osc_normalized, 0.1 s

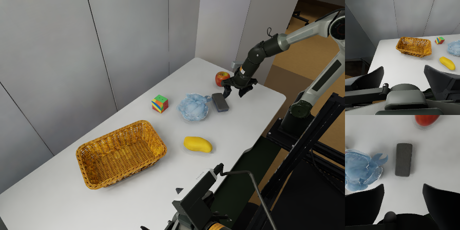R 261 -295 116, 23 3 -97, -54 -83 -16, 75. L 111 306 270, 84 4 -54, 1 -100 -6, 100. Camera -9 418 738, 45 -52 -73, -75 -66 1

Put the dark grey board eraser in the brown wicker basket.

[0.026, 0.006, -0.033, 0.002, 0.023, -0.019, -0.49, 0.000, 0.000, 0.000, 0.000, 0.000, 0.000, -1.00]
